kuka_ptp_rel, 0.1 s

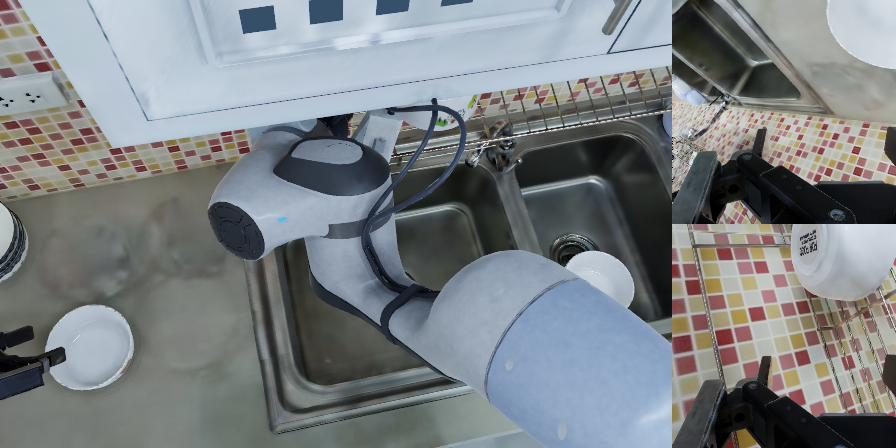R joints 6 0 21 -120 -77 127 19, 640 -106 392, 73 -51 -45, -37 26 -89, 84. L joints 23 -1 20 -140 -55 107 105, 418 381 214, 37 -72 -58, 58 67 -46, 88. Camera 141 18 1113, 38 -8 -92, -20 -98 0

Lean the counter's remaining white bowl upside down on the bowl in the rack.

R: GRIP(84.1)
L: PTP_REL {A1 0.28, A2 2.84, A3 1.11, A4 0.95, A5 -2.54, A6 -0.91, A7 4.23}
